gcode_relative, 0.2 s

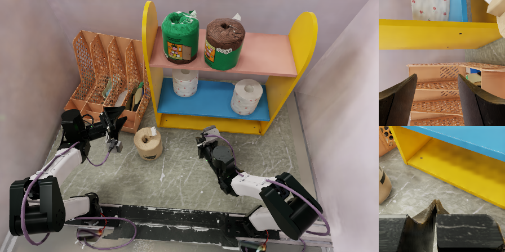R 309 -74 118, 85 51 -14, 51 -86 -3, 0. L 346 220 205, 54 -83 -13, -15 6 -99, 55. Camera -127 -50 933, 52 1 -85, 7 -100 2

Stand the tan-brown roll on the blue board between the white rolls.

T1 G91 G1 X-16.1 Y47.3 Z-28.3 A-1.5 B0.3 C7.0 S0.0
T2 G91 G1 X2.2 Y3.5 Z-35.2 A0.1 B-0.6 C0.9 S54.8
